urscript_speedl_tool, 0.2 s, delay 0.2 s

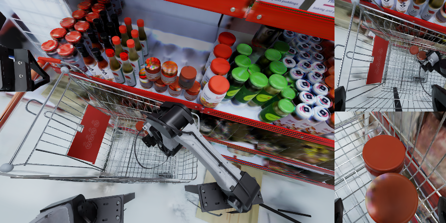R -60 811 273, -49 70 52, 68 -6 73, 91. L -282 242 189, -4 87 49, 100 1 7, 87. Camera 562, 5 89 45, 100 -5 0

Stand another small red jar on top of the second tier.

speedl(in_tool([-0.032, 0.000, 0.072, 0.00, 0.00, 0.00]), a=5) # right
rq_move(16) # right
speedl(in_tool([0.000, 0.000, 0.000, 0.00, 0.00, 0.00]), a=5) # left
rq_move(30) # left
